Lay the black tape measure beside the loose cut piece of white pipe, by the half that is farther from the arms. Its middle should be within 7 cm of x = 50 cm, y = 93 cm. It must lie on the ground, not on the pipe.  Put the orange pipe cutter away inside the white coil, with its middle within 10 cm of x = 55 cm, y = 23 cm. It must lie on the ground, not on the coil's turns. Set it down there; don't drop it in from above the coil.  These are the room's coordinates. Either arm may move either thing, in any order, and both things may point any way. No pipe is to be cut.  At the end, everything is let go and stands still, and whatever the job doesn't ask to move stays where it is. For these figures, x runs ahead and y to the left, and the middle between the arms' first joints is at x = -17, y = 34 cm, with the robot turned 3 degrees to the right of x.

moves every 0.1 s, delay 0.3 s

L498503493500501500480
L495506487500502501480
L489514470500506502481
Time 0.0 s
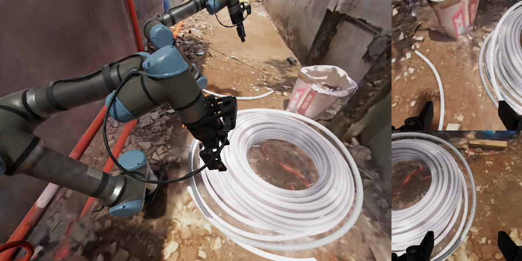C546 R522607325549586490479501402088 L581609568546588490478501403087

L484519459500508503500
L475528444501514504500
L470531439501517505500
L463535437502522506500
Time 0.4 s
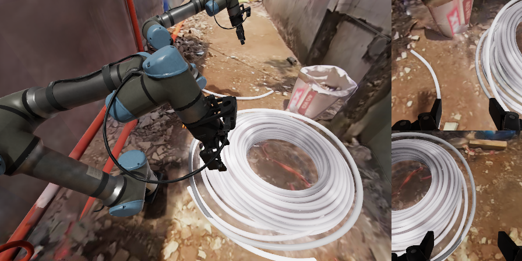C546 R522607325549586490479501402088 L578612561544589488474501404067

L460535439502523506500
L454537444504526507500
L451538446504527508500
L447538453505529508500
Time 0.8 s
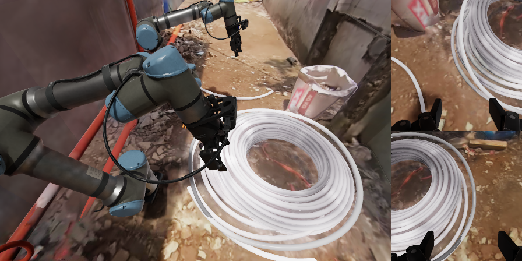C546 R522607325549586490479501402088 L568623540535592481453499412067

L444539456506529507500
L440541464507530507500
L438542467507531506500
L437543476508531506500
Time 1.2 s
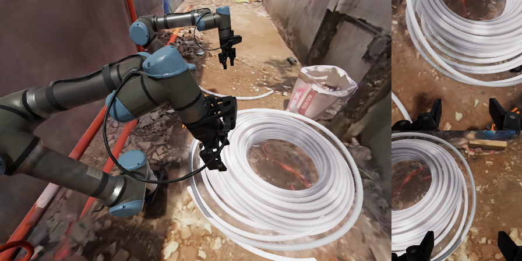C546 R522607325549586490479501402088 L550637521519595477426498433067

L435543480508530505500
L435545487508528504500
L435546490508528503500
L436548496508526502500
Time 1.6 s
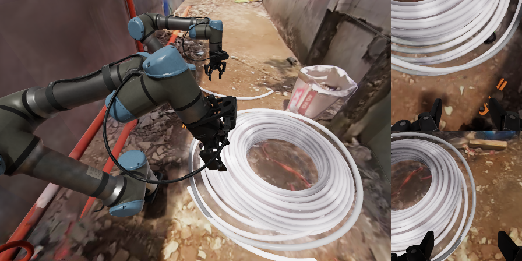C546 R522607325549586490479501402088 L528652510503598482406496465067

L437549498508525501500
L440553503506521501500
L442556504506519501500
L453558506504514500500
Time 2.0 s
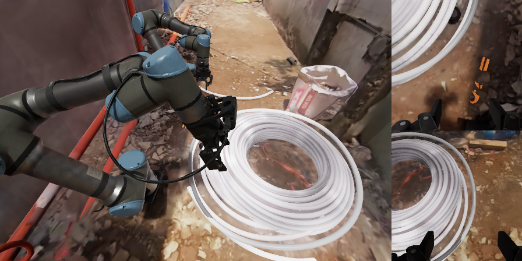C546 R522607325549586490479501402088 L504669507494600492400494498067

L461559505504510500500
L478553504502505500500
L488547502
L498532501
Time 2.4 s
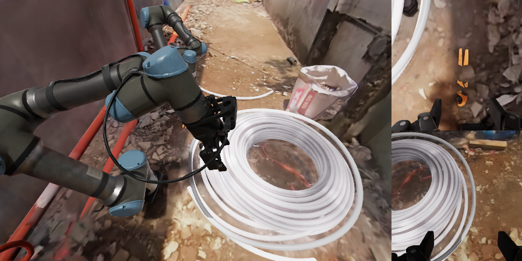C546 R522607325549586490479501402088 L485689508493600500402493519067

L499523501
L500509500
L500504500
hold
